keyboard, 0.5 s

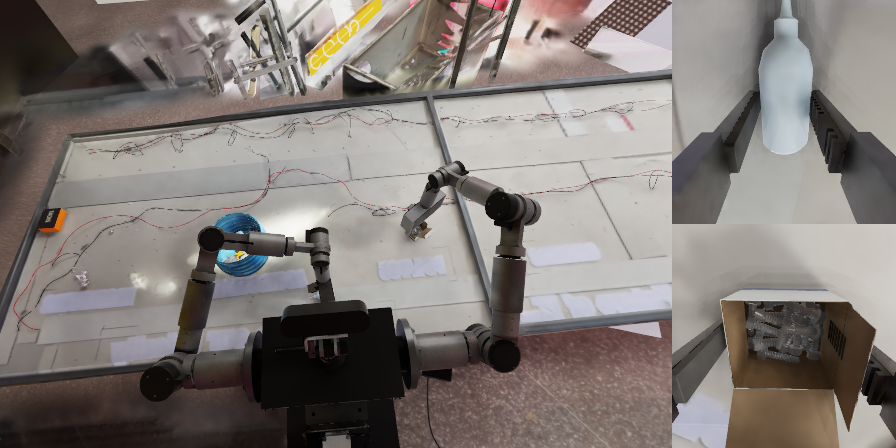R 267 1143 576, -1 100 0, 76 1 66, 60. L -60 1158 335, 0 100 0, -21 0 98, 30. Camera 1174, -2 89 46, 100 2 0

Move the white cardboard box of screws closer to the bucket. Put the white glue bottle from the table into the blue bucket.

R> a1 x7 L> x10
